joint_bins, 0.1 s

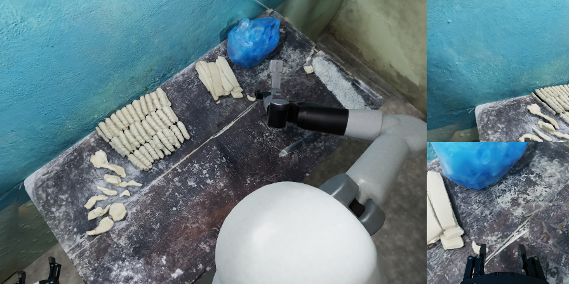R joints 11 79 -30 -115 112 0 -72, 429 -479 90, 53 -51 -67, -69 -72 0, 49. L joints 14 25 -53 -121 -17 47 -57, 395 432 249, 93 -25 -28, -26 -97 0, 69. Camera 133 59 1021, 27 -24 -93, -66 -75 0

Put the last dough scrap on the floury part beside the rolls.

135 123 132 146 136 132 120 183 128 128 128 128 128 128 128 255
